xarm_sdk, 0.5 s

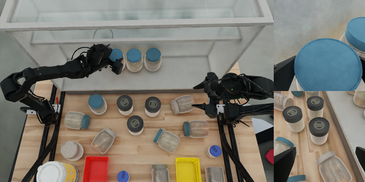R 33 -250 257, 14 77 -62, 98 -18 0, 79. L 282 114 207, 69 -54 -48, -62 -78 -1, 75. Camera -300 -21 1051, 41 3 -91, 1 -100 -2
right.set_servo_cartesian([32.9, -249.9, 257.4, -179.9, -51.7, 79.5])
right.set_gripper_position(840)
left.set_servo_cartesian([282.0, 113.8, 207.4, -179.4, -61.1, -39.1])
left.set_gripper_position(795)

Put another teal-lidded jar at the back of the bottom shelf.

right.set_servo_cartesian([11.9, -219.6, 234.0, -171.9, -42.1, 73.2])
right.set_gripper_position(850)
left.set_servo_cartesian([275.5, 119.2, 210.6, -179.4, -61.1, -39.1])
left.set_gripper_position(850)
